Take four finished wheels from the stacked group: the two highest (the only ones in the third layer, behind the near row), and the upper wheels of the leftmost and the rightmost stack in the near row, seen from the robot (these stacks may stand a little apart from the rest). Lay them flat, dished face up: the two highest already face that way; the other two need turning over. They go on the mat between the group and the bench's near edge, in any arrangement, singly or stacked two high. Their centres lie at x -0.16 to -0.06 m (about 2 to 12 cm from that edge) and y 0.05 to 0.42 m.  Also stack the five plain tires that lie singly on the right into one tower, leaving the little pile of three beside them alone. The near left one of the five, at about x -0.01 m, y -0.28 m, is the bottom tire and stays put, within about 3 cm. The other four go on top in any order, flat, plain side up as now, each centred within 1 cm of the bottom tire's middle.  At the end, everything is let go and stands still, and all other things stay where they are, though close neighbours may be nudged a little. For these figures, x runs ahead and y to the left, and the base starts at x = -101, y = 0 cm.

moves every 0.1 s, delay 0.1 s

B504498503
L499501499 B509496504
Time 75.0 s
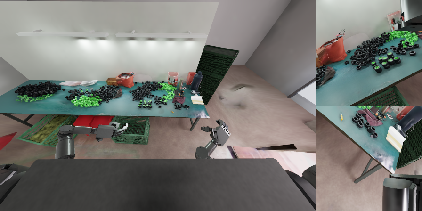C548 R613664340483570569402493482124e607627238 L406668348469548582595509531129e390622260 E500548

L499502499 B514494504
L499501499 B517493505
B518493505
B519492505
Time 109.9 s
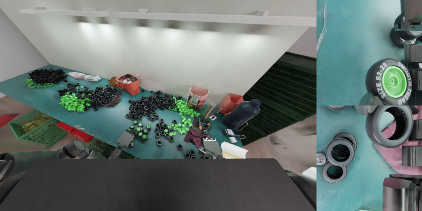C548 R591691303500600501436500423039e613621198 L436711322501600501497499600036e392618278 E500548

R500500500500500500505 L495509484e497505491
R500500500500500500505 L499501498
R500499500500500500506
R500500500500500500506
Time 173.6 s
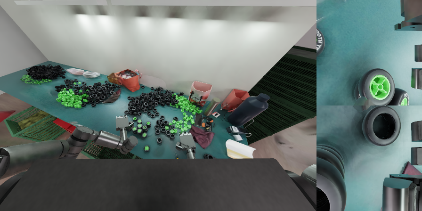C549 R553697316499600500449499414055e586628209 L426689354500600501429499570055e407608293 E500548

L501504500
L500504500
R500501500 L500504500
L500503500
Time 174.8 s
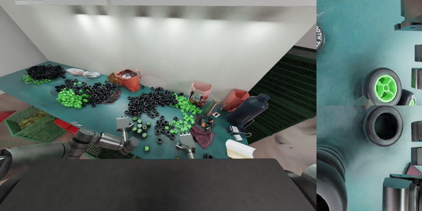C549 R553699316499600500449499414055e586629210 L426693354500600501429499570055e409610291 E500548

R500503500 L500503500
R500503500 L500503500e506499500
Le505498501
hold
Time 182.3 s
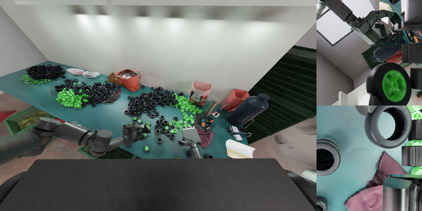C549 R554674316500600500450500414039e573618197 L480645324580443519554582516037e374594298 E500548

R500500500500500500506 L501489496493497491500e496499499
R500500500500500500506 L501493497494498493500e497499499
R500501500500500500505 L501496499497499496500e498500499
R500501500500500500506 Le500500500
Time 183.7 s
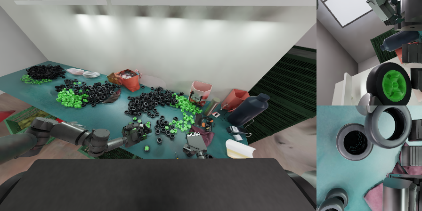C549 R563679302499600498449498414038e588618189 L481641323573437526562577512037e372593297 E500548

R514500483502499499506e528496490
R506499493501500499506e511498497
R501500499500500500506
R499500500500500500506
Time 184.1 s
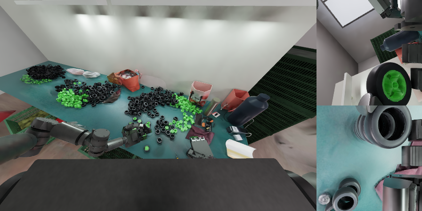C549 R567678298500600500450500413038e597617186 L481641323573437526562577512037e372593297 E500548

R500500500500500500506
R500500500500500500506
R500501500500500500505
R500503500500500500506
R500503500500500500506
R500502500500500500506
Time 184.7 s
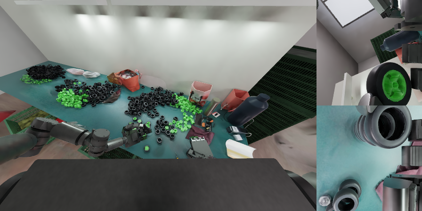C549 R566679298499600500450500414038e597617186 L481641323573437526562577512037e372593297 E500548

R500502500500500500506
R500503500500500500506e508504505
R500503500500500500506e510505505
R501503501500500500506
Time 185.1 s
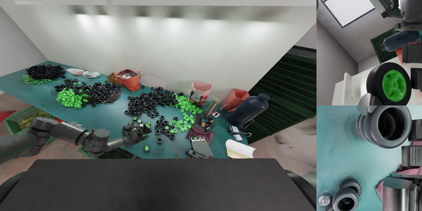C549 R567680298500600500449500414038e599618187 L481641323573437526562577512036e372593297 E500548

R500502500500500500506
R500502500500500500506
R500502500500500500506
R500501500500500500506
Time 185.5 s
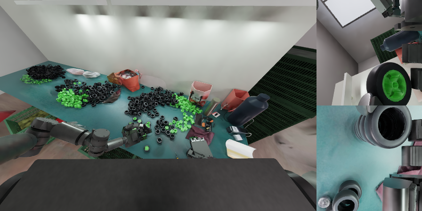C549 R567680298499600500450500414038e600618188 L481641323573437526562577512036e372593297 E500548

R500500500500500500505
R500500500500500500505
R500500500500500500533
R500500500500500500533
R500500500500500500513
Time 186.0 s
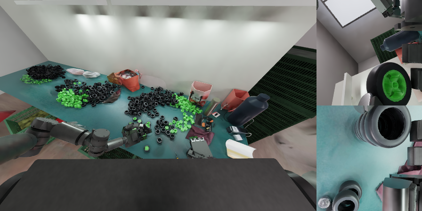C549 R567680298499600500450500414059e600618188 L481641323573437526562577512036e372593297 E500548

hold
R500495500
R500491500
R500482500e504497496
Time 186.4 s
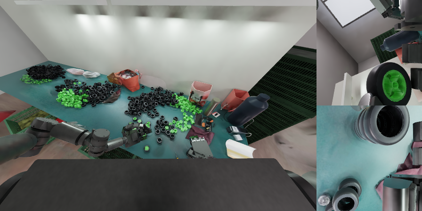C549 R567679298500600500450501414060e600618187 L481641323573437526562577512036e372593297 E500548

R499475500e504496494
R499485499
R499496499
hold
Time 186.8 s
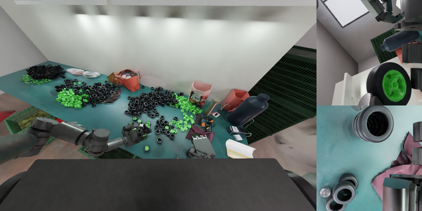C549 R567672298500600500449500414060e600617186 L481641323573437526562577512036e372593297 E500548

hold
hold
R495500503501499501500e500502502
R482498513503496505500e497507509
R464494525505492511500e493514518
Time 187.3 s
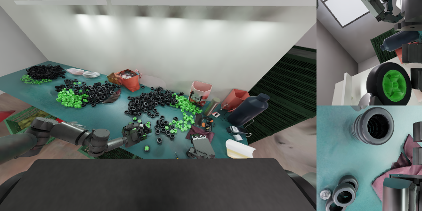C549 R564672300497600502452500412060e599619189 L481641323573437526562577512036e372593298 E500548

R449490535506488515500e490519526
R437484540507485519500e487522535
R428477540507482522500e486522541
R425471538506480522500e484521546
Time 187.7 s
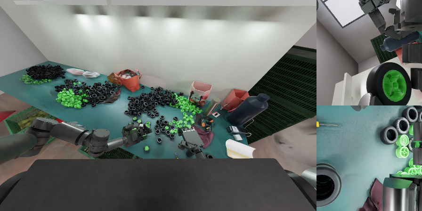C549 R538665316468594507472498404060e595626202 L481641323573437526562577512036e372593297 E500548

R425464533505478523500e483518550
R428458526503477523500e484514552
R435455517502477521500e485510552
R444452510500477520500e480504545
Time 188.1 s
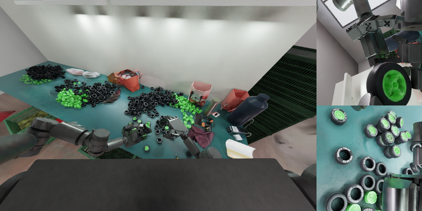C549 R507648326435576494506497400061e589632222 L480641323573437527562577512036e372593297 E500548

R454458506501479514500e482501543
R465461502500482513500e488499537
R476471498499486510500e492498527
R487482498500492505500e495499515
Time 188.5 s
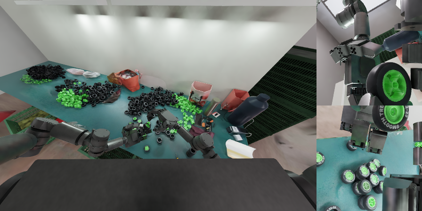C549 R492633327427564475533501406061e584633236 L481641323573437526562577512036e372593297 E500548

R495493500500497502500e498499505
hold
hold
hold
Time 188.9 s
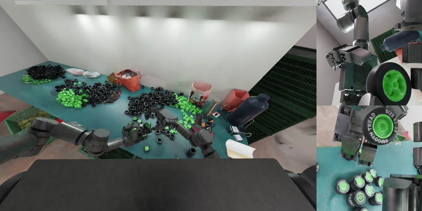C549 R490632327427562473535501406061e583632239 L481641323573437526562577512036e372593298 E500548

hold
L503497501
L506494501
L509492502e515486513
L510492503e519481516
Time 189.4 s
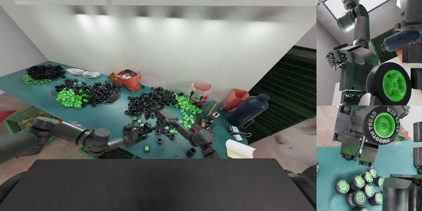C549 R490632327427562473535501406061e583632239 L483638324572437527563577512036e374591299 E500548

L510492503
L508493503
L506494503e513486509
L505495502e514485510
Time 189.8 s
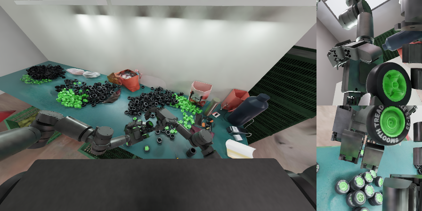C549 R490632327427562473535501406061e583632240 L486635325572436527563577512036e380586303 E500548

L504497501
L503498501
hold
Le504496502
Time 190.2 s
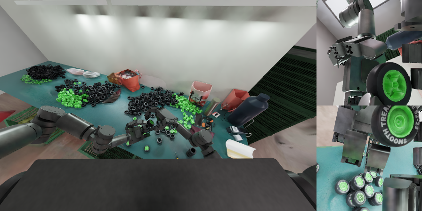C549 R490632327427562473535501406061e583632240 L487634326573436526563577512036e383583306 E500548

Le503496502
hold
hold
hold
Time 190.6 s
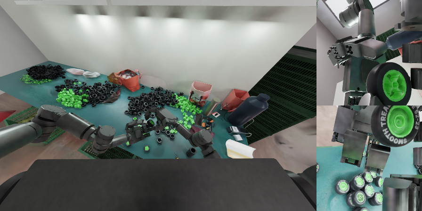C549 R490632327427562473535501406061e583632240 L487634326573436526563577512036e383582306 E500548

R499499500500500500473
R499498500500500500473
R499499500500500500506
R499500500500500500506
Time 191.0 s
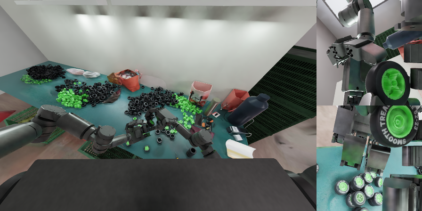C549 R490631327427562473535501406039e583632240 L487634326572436527563577512036e383582306 E500548

R500500500500500500506
R500500500500500500506
R500500500500500500506
R500500500500500500506
R500500500500500500506 L500501499500500500524
R500500500500500500506 L499501499500500500524
R500500500500500500506 L499500500500500500510
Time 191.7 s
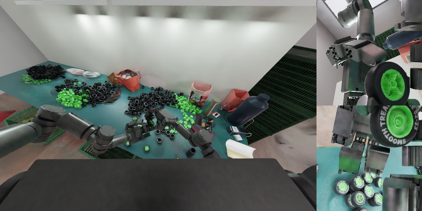C549 R490631327427562473535501406039e583632240 L487634326573437526563577512053e383582306 E500548

R500500500500500500505 Le503496502
R500501500500500500506 Le503497502
R500501500500500500506
R500500499500500500506
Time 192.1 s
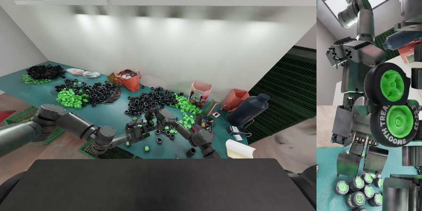C549 R490631327427562473535501406039e583632240 L487634326573437526563577512054e384581306 E500548

R500500500500500500506
R500501500500500500506
R500500500500500500505
R505496502500500500505
R510491504500500500506
R519485507501501499506
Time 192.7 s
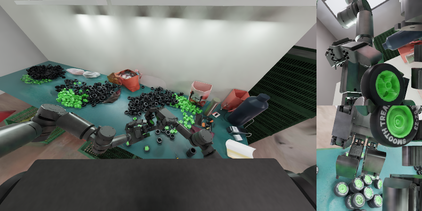C549 R491629327426561472536501407039e585633241 L487634326573437526563577512054e384581306 E500548

R526481510501501499506
R517489507502501498506
R504498503501500498506
R499501500500500500506
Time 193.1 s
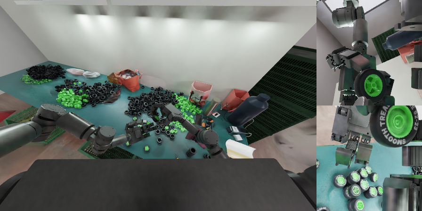C549 R498623330427562473535501406039e590633242 L487634326573437526563577512054e384581306 E500548

R500500500500500500506
R500499500500500501506
R500501500500500500505
R500499500499500500505
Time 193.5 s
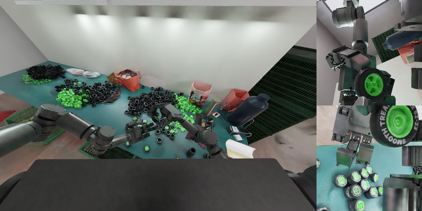C549 R498624330426562473535501406039e590633242 L487634326573437526563577512054e384581306 E500548

R500501500501500499506
R500501500500500500506
R500500500499500501506
R500500500500500500506
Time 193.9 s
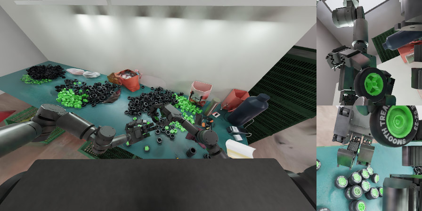C549 R498624330427562473535501406039e590633242 L487634326573437526563577512054e384581306 E500548

R500500500500500500506
R500500500500500500506
R500500500500500500505
R500500500500500500505 L491504504501499502500e493500499
R500500500500500500506 L467513515504498508500e475498493
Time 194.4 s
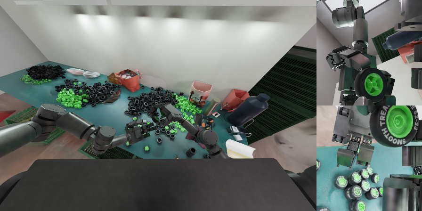C549 R498624330426562473535501406039e590633242 L486634326573437526562577512054e380581305 E500548

R500500500500500500506 L438523526507497515500e454495486
R500500500500500500506 L417527529509496519500e442491478
R500500500500500500506 L410526525509497520500e442487474
R500500500500500500506 L419520517507498518500e452485474
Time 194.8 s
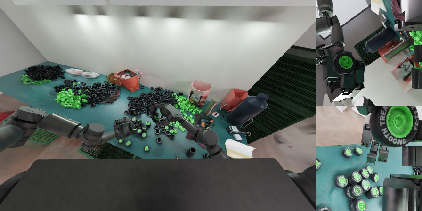C549 R498624330426562473535501406039e590633243 L455645337587456522539589525054e364578299 E500548

R500500500500500500506 L446511509504498513500e470489482
R500500500500500500506 L478504503501499505500e489496493
R500500500500500500506 L497501500
R500500500500500500505
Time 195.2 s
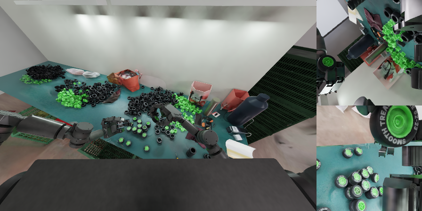C549 R498624330427562473535501406039e590633242 L441648339591465522529591529054e354574294 E500548

R500501500500500500505
R500501500500500500506
R500500500500500500506
R498504499500500499506e500500501
R490516498500499496506e500500503
R480531496501498492506e498499506
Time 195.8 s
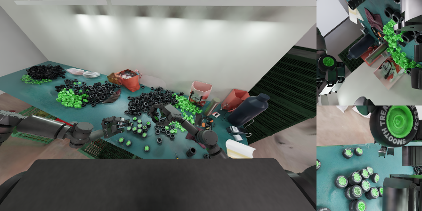C549 R496626329428564473536500407039e590633243 L441648339591465522529591529054e354574294 E500548

R473544492501498488506e496499508
R470555487502497485506e495499509
R470564484505496481506e494498511
R471567479506494480506e493498513
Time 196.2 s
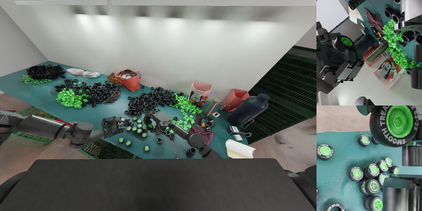C549 R484650324446579472540495408039e588633247 L441648339591465522529591529054e354574294 E500548

R477569478510493478506e493497513
R484567477511493479505e493497512
R490563478514492480505e494497513
R495556479512492482506e495496514
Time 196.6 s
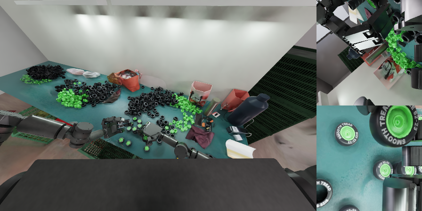C549 R476678314476595482548496412039e585632251 L441648339591465522529591529054e354574294 E500548

R501547485513492483506e494497511
R503538487510493487506e495497508
R504527493509494490506e496498506
R504515497506497494506e498499503
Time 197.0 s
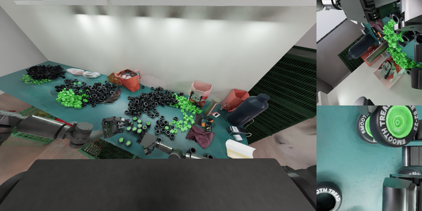C549 R477695308498600497557499418039e583630255 L441648339591465522529591529054e354574294 E500548

R502505499502499498506e500500501
R501502499500500500506
R500501500501500500506
R500501500500500500506
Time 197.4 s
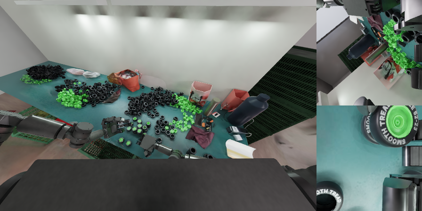C549 R477696308499600500557500418039e582630256 L441648339591465522529591529054e354574294 E500548

R501501501500500500505
R501500501500500500505
R500500500500500500506
R500501500500500500506
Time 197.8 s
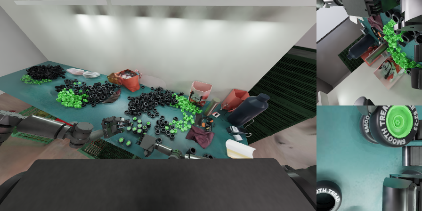C549 R477696308499600500557501418039e582630256 L441648339591465522529591529054e354574294 E500548

R500501500500500500506
R500502499500500500506
R500503499500500500506
R499503500500500500506
R499502500500500500506e496500496
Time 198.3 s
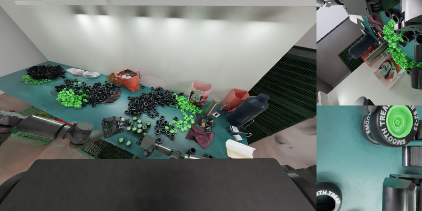C549 R477697308499600500557500418039e582630256 L441648339591465522529591529054e354574294 E500548

R500502501500500500506e496501494
R500502501501500499506
R500502500501500499505
R499502499500500500505
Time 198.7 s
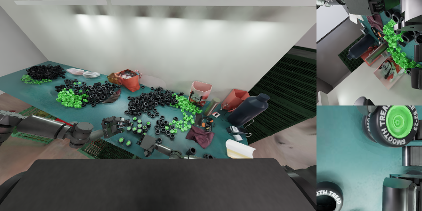C549 R477698308500600500557500418039e581630256 L441648339591465522529591529054e354574294 E500548

R500503500500500501506
R500503500500500501506
R500501501500500500506
R500500500500500500506e498501495
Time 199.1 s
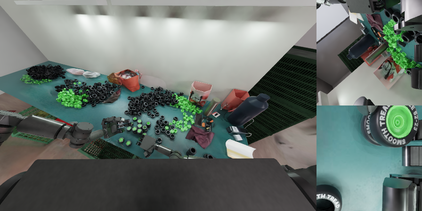C549 R477699308499600500557501418039e581629256 L441648339591465522529591529054e354574294 E500548

R500500500500500500506e498501495
R500501500500499499506
R500500500500500500506
R500500500500500500506
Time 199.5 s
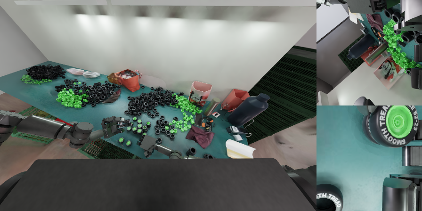C549 R477699308500600500558500418039e581630256 L441648339591465522529591529054e354574294 E500548

R500500500500500500505
R500500500500500500505
R500501500500500500506
R500500500500500500506
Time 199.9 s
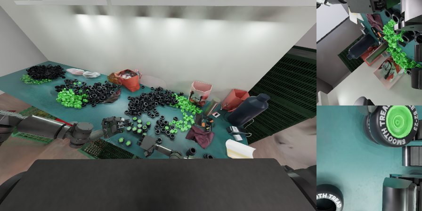C549 R477699308499600500557500418039e581630256 L441648339591465522529591529054e354574294 E500548

R500500500500500500506
R500500500500500500506
R500500500500500500533
R500500500500500500533
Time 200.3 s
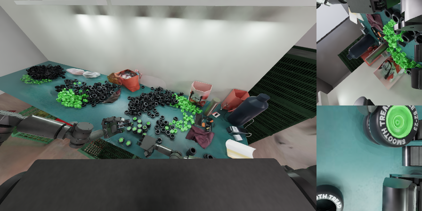C549 R477699308499600500557500418049e581630256 L441648339591465522529591529054e354574294 E500548

R500500500500500500512
hold
R500495500
R500490500
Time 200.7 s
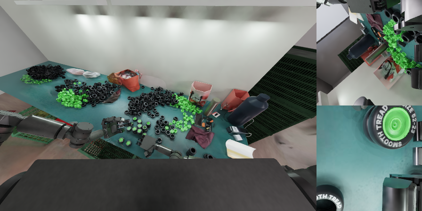C549 R477698308499600500557500418060e580630253 L441648339591465522529591529054e354574294 E500548

R500479499
R500469499
R500465499
R500466499
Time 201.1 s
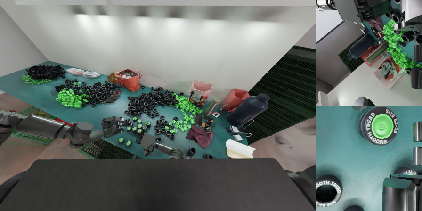C549 R477686308499600500558500418060e579631245 L441648339591465522529591529054e354574294 E500548

R500481500
R500495500
hold
hold
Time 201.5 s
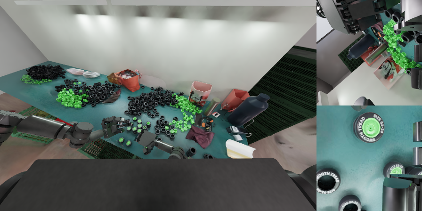C549 R476681308499600500557501418060e576631239 L441648339591465522529591529054e354574294 E500548

hold
hold
hold
hold
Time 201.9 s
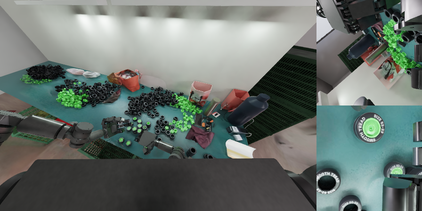C549 R476681308499600500557501418060e576631239 L441648339591465522529591529054e354574294 E500548

hold
hold
hold
hold
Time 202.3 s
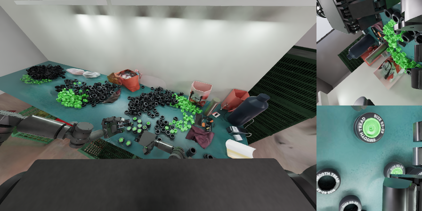C549 R476681308499600500557501418060e576631239 L441648339591465522529591529054e354574294 E500548

hold
hold
hold
hold
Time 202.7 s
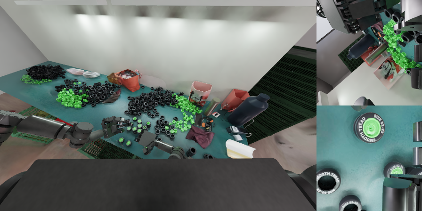C549 R476681308499600500557501418060e576631239 L441648339591465522529591529054e354574294 E500548

done
